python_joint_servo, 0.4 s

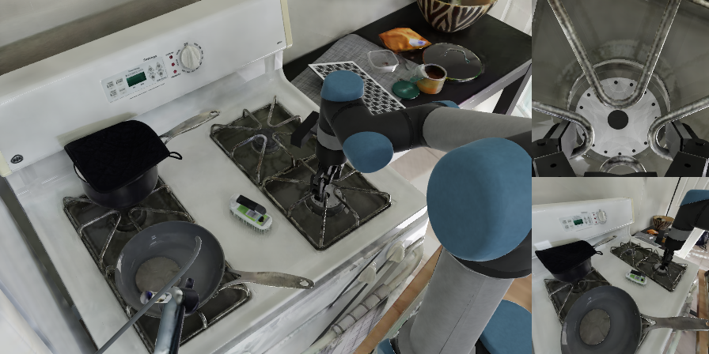R joints -200 -86 122 -126 -90 -40, 464 -30 35, 0 0 -100, 34 -94 0, 65. Camera -31 521 921, 52 -39 -76, -60 -80 1
arm.servo_j([-3.499, -1.497, 2.130, -2.197, -1.568, -0.701])
arm.gripper.move(0.065)

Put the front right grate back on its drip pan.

arm.servo_j([-3.500, -1.495, 2.134, -2.208, -1.567, -0.703])
arm.gripper.move(0.031)
